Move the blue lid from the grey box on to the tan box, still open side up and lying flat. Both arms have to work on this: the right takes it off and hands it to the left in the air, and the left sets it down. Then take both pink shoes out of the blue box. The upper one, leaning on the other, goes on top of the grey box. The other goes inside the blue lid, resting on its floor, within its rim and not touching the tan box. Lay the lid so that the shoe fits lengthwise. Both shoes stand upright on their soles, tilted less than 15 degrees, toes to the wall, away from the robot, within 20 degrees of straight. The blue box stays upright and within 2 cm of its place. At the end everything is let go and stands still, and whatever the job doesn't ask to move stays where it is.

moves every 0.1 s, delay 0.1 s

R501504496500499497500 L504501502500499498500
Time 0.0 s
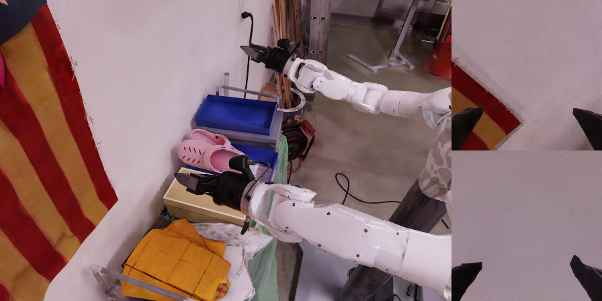C544 R521624517416482551545531584087e645669501 L479635370418520553551567554088e604615302

R502507493499498494500 L508501504501499495500
R503514486499496490500 L517500508502498491500
R505519480499495486500 L522501510503497488500
R506521477498495484460 L526499514503498488460
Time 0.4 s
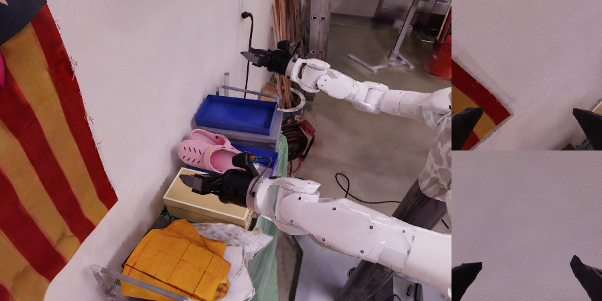C544 R521629512413493548545526585087e645668501 L484637372419528551556560557088e606614301

R506520476498495484460 L527499513503497487460
R505518476499494484466 L528499514503497487466
R505519475498494484484 L527498514503497487485
R505519476498494484494 L526499514502497487495
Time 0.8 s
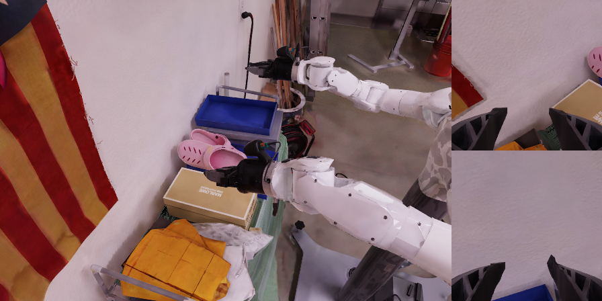C544 R524639503411517541544517588044e645667501 L495638377423543548564545562043e609612300

R505519474498494484500 L526498514502497488500
R505519475498494484500 L527499514502497487500
R505519475498494484500 L527500514502497487500
R505520477498494483500e490482500 L526499514502497487500
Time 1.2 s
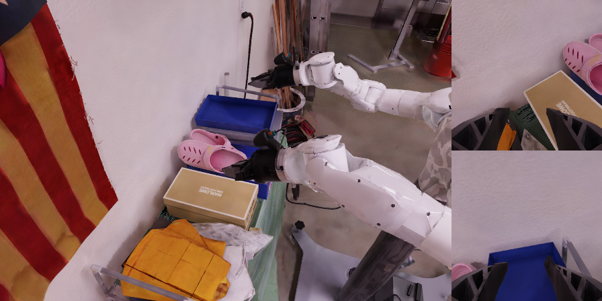C544 R526649493415540533540508591041e641665500 L506640381431556546568528568041e610609301

R505520475498494483500e491476502 L526500514502497487500
R505518481500496485500 L523499512502497489500
R503516483500496487500 L520500510502498491500e507482509
R503513484499496490500e495481501 L516500508501498492500e508480510
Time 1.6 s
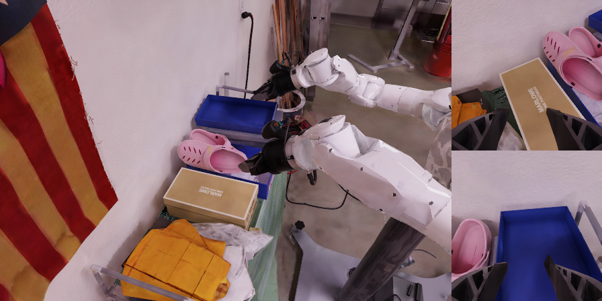C544 R529657484424560526534502594041e637658499 L516641386441567545569512572041e611605304

R501506491500498495500e501479506 L509498504499499496500
R502505497501499495500 L506498503500499497500
R502508494500498494500 L508500503501499496500
R501507492499498495500 L507500503500499496500e507486508
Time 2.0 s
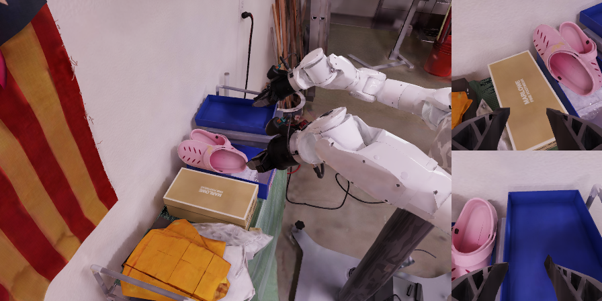C544 R530661480430567523531499595041e636652499 L520641389445571545568506573041e613600306

R501506492499498495500e501481503 L506500503500499497500e509483510
R501505494500498496500e502476505 L505498502500499498500
R502503499501500496500 L506499502500499497500
R502505496500499496500 L506501503500499497500
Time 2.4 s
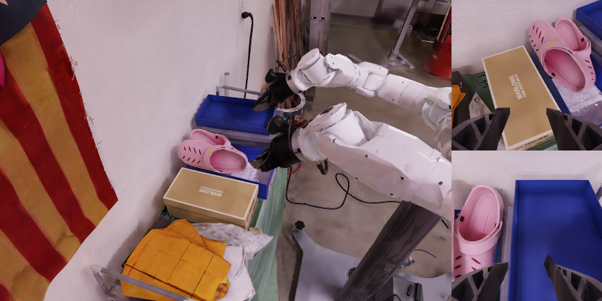C544 R530663477434572521528498596041e635647500 L523641390449573545567502574041e615596309

R501504495500499497500 L504500502500499498500e507488509
R501502497e502486502 L502500501e507489507
R500501498e503487503 L500498499
R501499502
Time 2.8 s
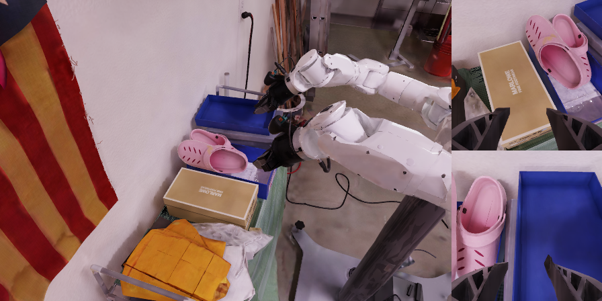C544 R530665476436574520527497596041e635644500 L524641390450574545567500574041e616593311

hold
hold
hold
R494505500
R489510501
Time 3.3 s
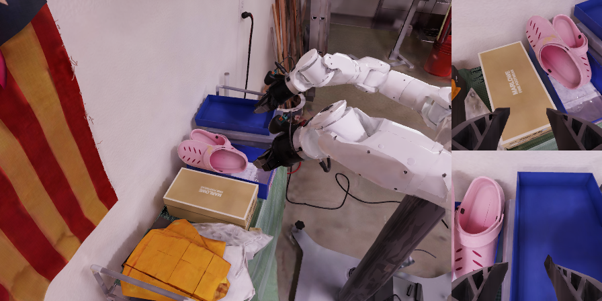C544 R530665476436574520527497596041e635642500 L524641390450574545567500574041e617593311

R481519502500500499500
R475525502e489495490
R479523502e490492491
R479519506
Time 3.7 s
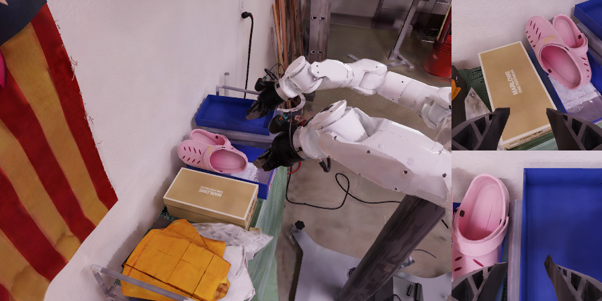C544 R522672476437575519527499596040e631643496 L524641390450574545567500574041e617593311

R475521504500501499500
R479523502
R480523504
R480523504
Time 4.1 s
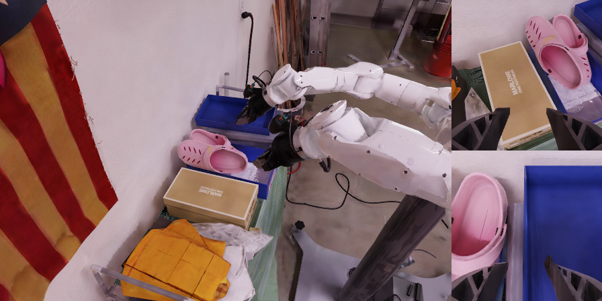C544 R513680477437575519527498596040e626643491 L524641390450574545567500574041e617593311

R488517503e492495490
R490515503e494494492
R488512506
R492511505
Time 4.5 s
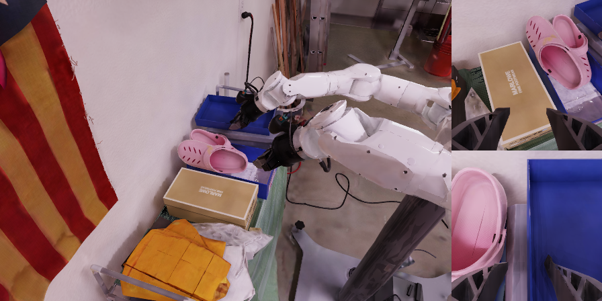C544 R507686478437576519527499596040e623643487 L524641390450574545567500574041e617593311

R497506502501500499460
R499502501501500500460
R500501500501500500474
R500500500501500500493
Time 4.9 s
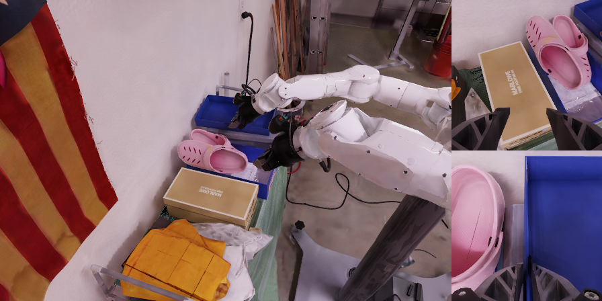C544 R506688479438576520528498596005e622643485 L524641390450574545567500574041e617593311

Re500494500
Re500494500
R501487497
R502473494
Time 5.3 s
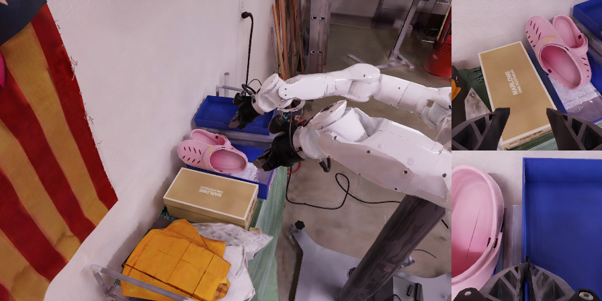C544 R506688479438576520528497596003e622641485 L524641390450574545567500574041e617593311

R500477494
R499489497
hold
hold
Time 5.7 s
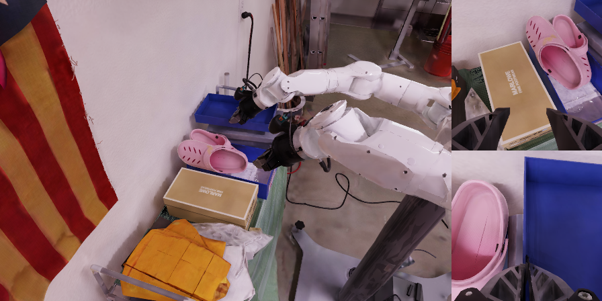C544 R506682478438576520528497596002e622639485 L524641390450574545567500574041e617593311

hold
hold
hold
hold
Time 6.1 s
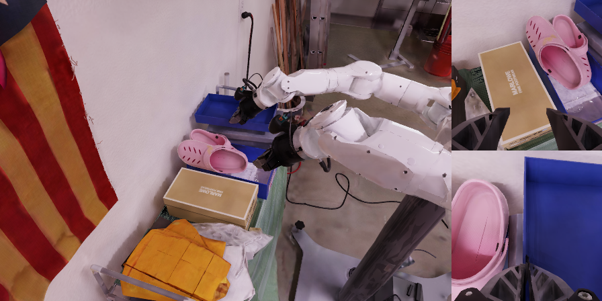C544 R507682478438576520528497596002e622639485 L524641390450574545567500574041e617593311

hold
hold
R502492496500498500498 L500500503500502500500
R505484492500495500498 L500500506500505501500
R508474488500492501498 L499501509500508501500
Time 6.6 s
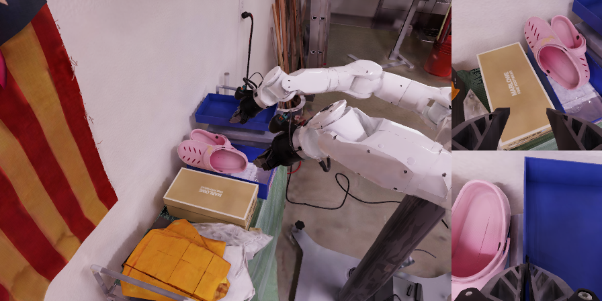C544 R507680477438576519526497597002e622638486 L524641391451574546568500573041e616593311

R510469485500491501498 L498501511501509501500e496497507
R509472486501492501498 L498502510500508501500e498494509
R513480485501488502498e515482514 L498502510499509502500
R518486483501484502498e521482520 L498501515500512502500
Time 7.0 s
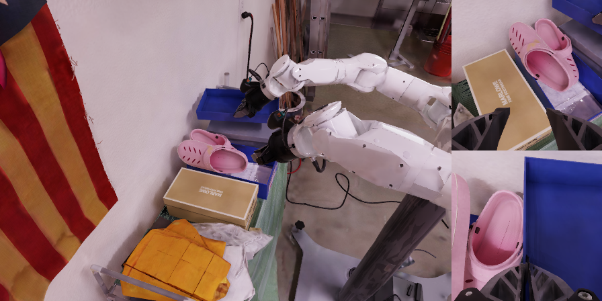C544 R511669470435575511512497599002e626633490 L524641396456573552577501563041e614593314

R522492488503483502498 L497502517500513501500
R522496488503482502498 L497502517500514501500
R523499487503482502498 L497502517500514502500
R522498486503482502498e522487515 L497503517500513502500e488499515
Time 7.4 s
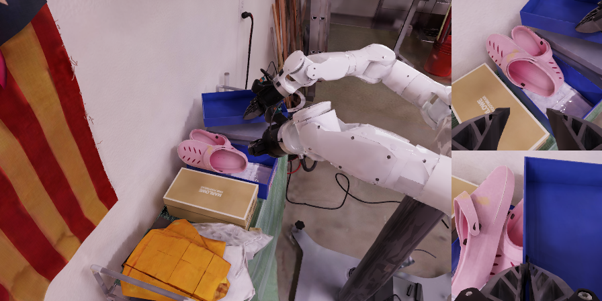C544 R520667464432573495487495599002e634629498 L523640403465571561588503546041e609594317

R522497485502481502498e521483512 L497503517500513502500
R522497489503482502498 L496504516500513502500
R522499489503483502498 L497503516500513502500
R522498486503482502498 L497503517500513502500
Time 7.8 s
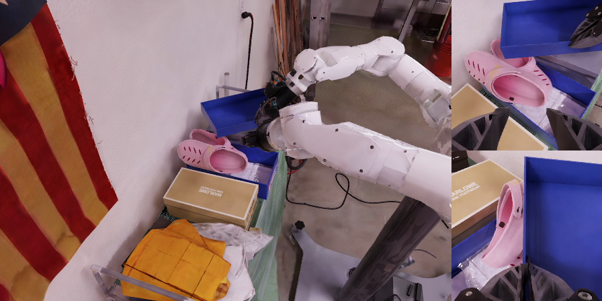C544 R529666457434572477460492591002e643625503 L523641410476570568596506528041e604594323

R522498486502482502498e516486505 L497502517500514502500
R522498487502482502498e515485504 L497503517499514501500
R522499489504482502498 L497503518499513501500
R521499487503482502498 L497504518500513502500
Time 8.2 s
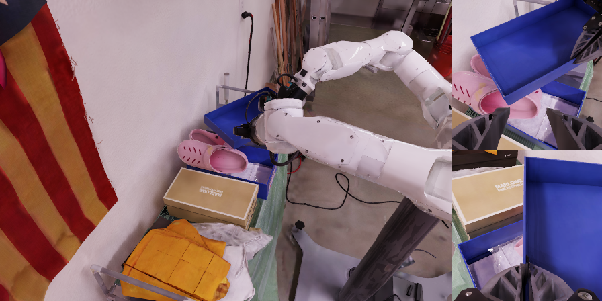C544 R539665450441571461437489577002e648621505 L522640417489569572599508508041e598596331

R522499486502482502498 L497504518500513502500
R522499487502482502498 L496504518500513502500
R521499487503482502498 L497503517500512502500
R521498486503482502498 L497504514500511501500
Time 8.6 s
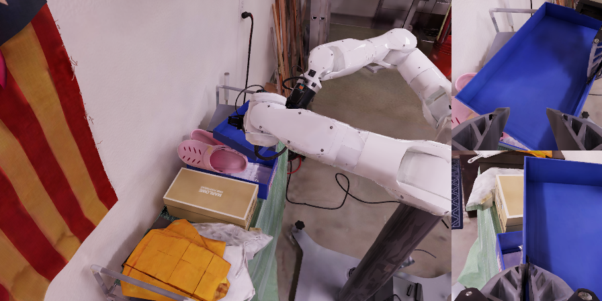C544 R547664444450570449420486559002e652620506 L521640423499568573599511490041e592600340

R512499493502490501498 L498503509500506501500
R510500495502491501498 L498504505
R513500492502488502498 L500502502500501500500
R512499492501489502498 L500501502
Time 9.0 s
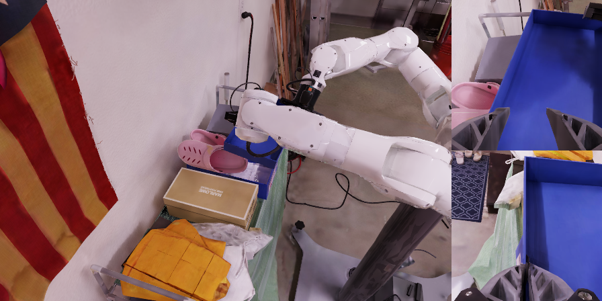C544 R555664438461571441410482539002e652619506 L521641426506568573597513481041e589604346

R507500496501494501498
R505501498502496501498
R506500497502494501498
R507500496501494501498
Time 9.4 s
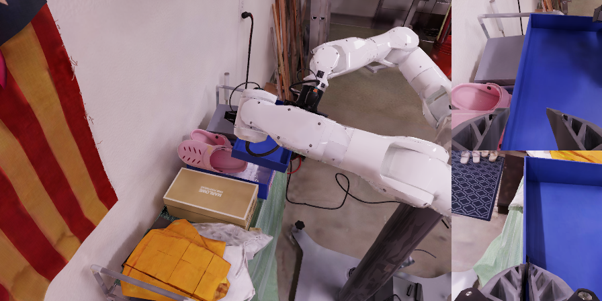C544 R559664436466571438406481530002e652619506 L521641427506568573597513480041e588604347

R505500497501495501498
R505501497501495500498
R505500497501495501498
R504500497501496501498
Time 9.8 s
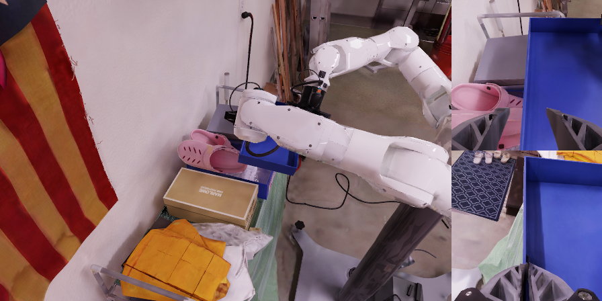C544 R561663434470571436405480522002e652618506 L521641427506568573597513480041e588604347

R502501499
hold
hold
hold
L500506505
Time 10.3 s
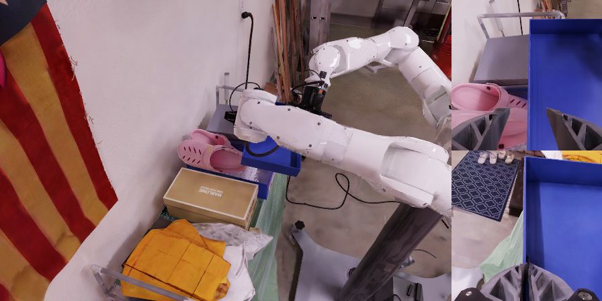C544 R562663434472571435404480520002e652618506 L521641427506568573597513480041e588604347

L500512511499501500500
L502521519
L502525524498501500500
L503522521
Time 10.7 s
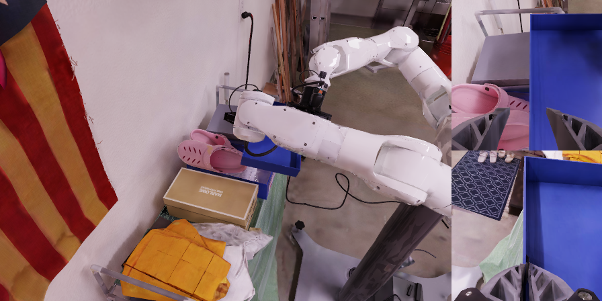C544 R562664434472571436404480520002e652618506 L520647432506569572597513479041e587606350

L503521521
L502522522499500499500
L504522522
L502519521
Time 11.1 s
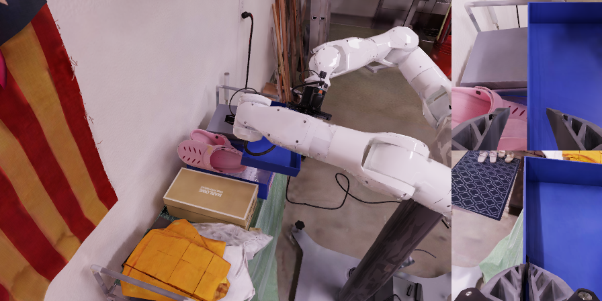C544 R562664434472571436404479519002e652618506 L521656440507570571597511479041e585609355

L501511512500500500460
L501504504500500500460
L500499500501500500475
L501499500501500500495
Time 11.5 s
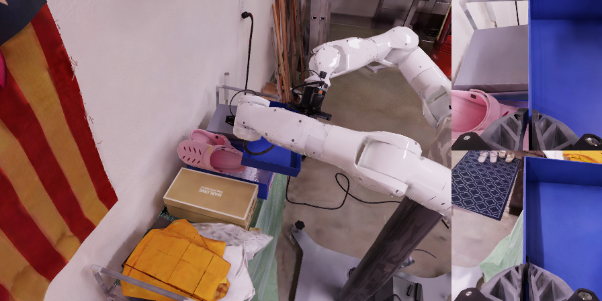C544 R562664434472571435404480519002e652618506 L521660444507571570597511479004e585611358

L502499500
L502499501
R499499501 L502499501
hold
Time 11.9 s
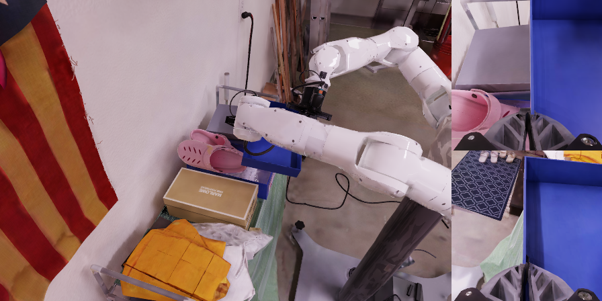C544 R563664433472571435404480519002e652618506 L521659444507571571597512479002e585611358

R500499502500500500540
R500498502500500500540
R505489510500500500536
R510481517501499500517 L497499499
R508476523501503501505 L494500494500496500499
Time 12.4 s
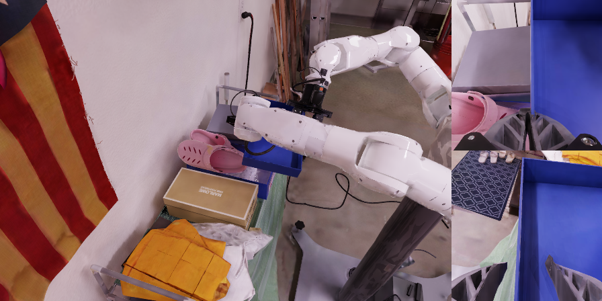C544 R563661436472571436404479519044e654618507 L522659445508570571597511478002e585610357

R507475523500506502500 L491501489500493500499
R502487514500511504500 L486503479500487499499
R495498504501515505500 L482504472500482498499
R495505497501515504500 L481504467500480497499
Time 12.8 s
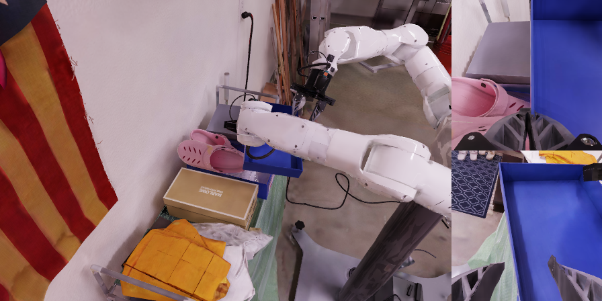C544 R563654445459570442409474532047e661617509 L518660440498570571599510492002e586608352

R494505496500516505500 L481504467500481497499
R495507496500516505500 L481504467500481498499
R496509495500516504500 L481505467500480498499
R495509494500516504500 L482505467500480498499
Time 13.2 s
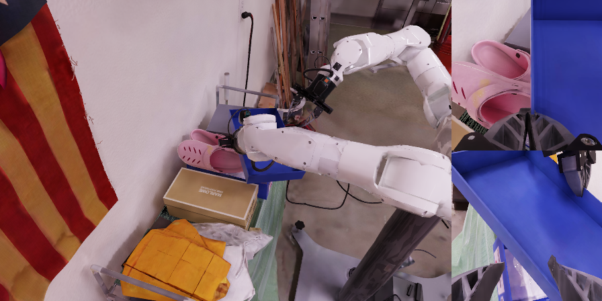C544 R558655445439566456424465554047e665620511 L510662427480570568598507521002e589605341

R494509494500516505500 L482505468500481498499
R494509494500516505500 L482505468500481498499
R495510493500516504500 L481505468500481497499
R494511492501515504500 L481505468500481497499
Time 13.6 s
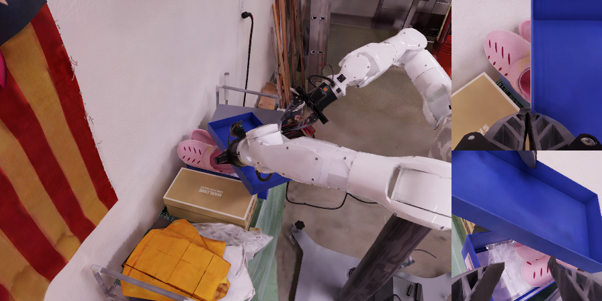C544 R553657446423559476445458573047e662622511 L502664414464571560588505547002e591604334

R493512491501514503500 L481505468499480498499
R491514490500513503500e474492487 L482506468499481498499
R489514489500512503500e471491484 L482506469500481498499e500505490
R489516491501513502500 L482506468500480498499e499506492
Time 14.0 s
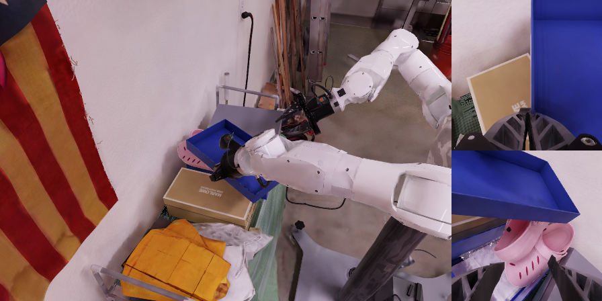C544 R548660445415552496468454583047e652621507 L494666401450572547571503571002e592604331

R488516490500513503500 L483507469500481497499
R488517489500512503500 L482507469500482497499
R487517490501512502500 L481506468500481498499
R487517490501513502500 L484515474499484499499
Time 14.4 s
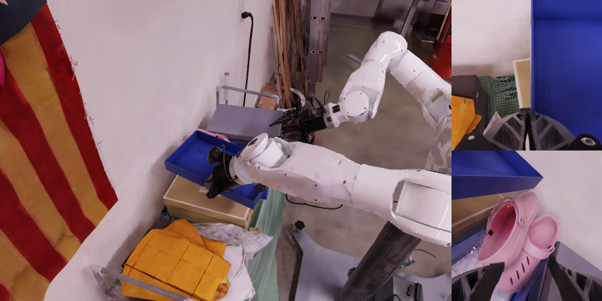C544 R542664443412546515489451587047e639621499 L486668389441574532548500588002e591606329

R487517490500513503500 L487523482499488499499
R488516491500511502500 L492534491499494498499
R489515492500510501500 L495538497
R491512493500508501500e483494474 L498535500
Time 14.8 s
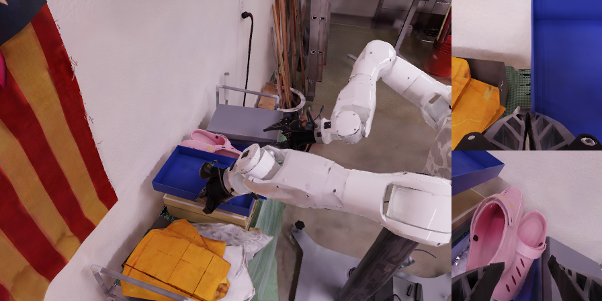C544 R536668441414540532509451586047e627623487 L481677382438575524535500594002e588610331

R491513493500508501500e484491470 L500531500
R489509495501510503500 L499530501
R492509495501508502500 L501525500
R496510495500504500500e493490479 L501516499
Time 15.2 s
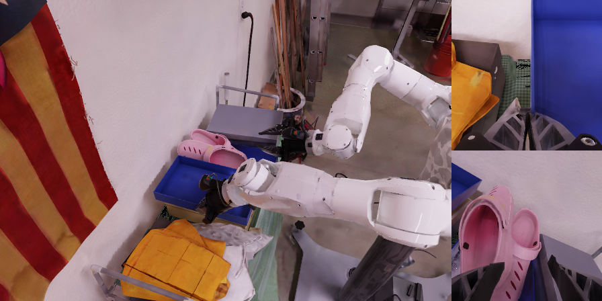C544 R531671439418536544524451584047e620621477 L481688383438575523535500594002e586614332

R499507497e499482484 L500507500500499500521
L500504500500499500521
L504498499499500500514
R501503499e503484491 L508494498
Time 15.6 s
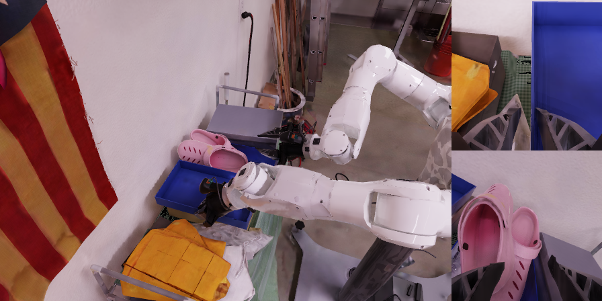C544 R531672439419535547526451583047e619618471 L481691383438575523534500594021e586615332

R501503499e504480488 L514484493
R500498500 L520477490500501500500
R501502500 L518477491
R500502500e503484488 L517476491500504500520
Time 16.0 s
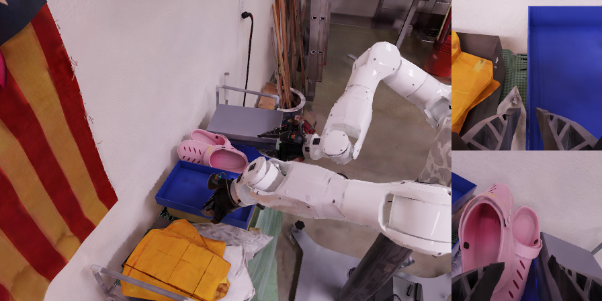C544 R531672439419536546526451583047e620614469 L487684381438575524535500594022e590610326

Re505480485 L520474491499507500520
R499497501 L519471491500507500511
L513480493501504500500
L510484494500504500500
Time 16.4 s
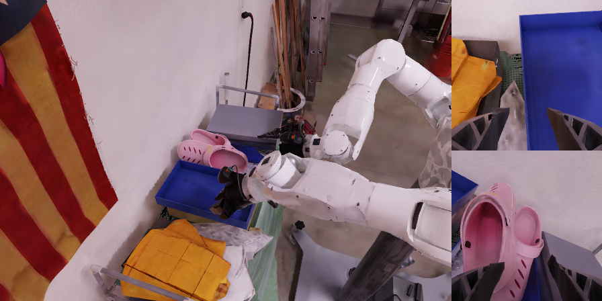C544 R531673438419536546525451583047e621610466 L494674379440575529543500590042e596606319

Re505483485 L512487494499505500500
Re505481484 L510485494500504500500
R499496501 L509489495500503500500
L506491496500502500500
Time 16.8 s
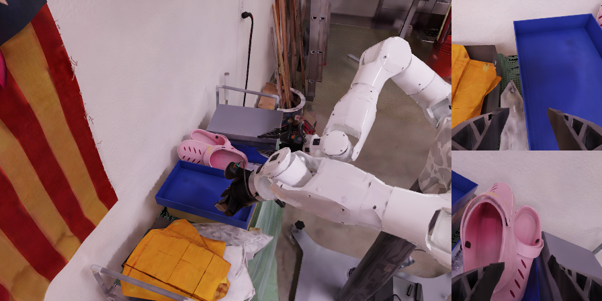C544 R531673438419536546525451583047e622607463 L498668377442575532549500587042e600605314

L506495497500502499500
Re504487487 L504495496500502500500
Re505486485 L504496496
R499497501 L505496497500502499500
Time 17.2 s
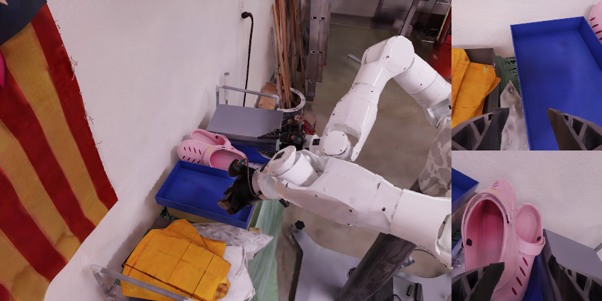C544 R531673438419537546525451584047e622605461 L500664376443575534551500586042e602605312

L505496497
L502497496
Re503492492 L501500497
Re503493492 L501502498
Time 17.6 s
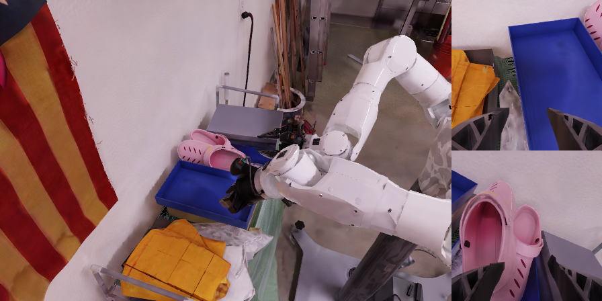C544 R531673439419536546525451583047e623604459 L502662376444575536553499585042e603605311

R500498500 L501503498
L500503498
L500503498
L500502498
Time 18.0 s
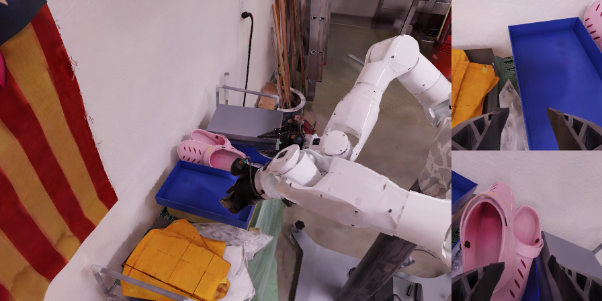C544 R531673439419536546526451583047e623602458 L502663376444575536553499585042e604605311

hold
hold
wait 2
R492505502
R483511504
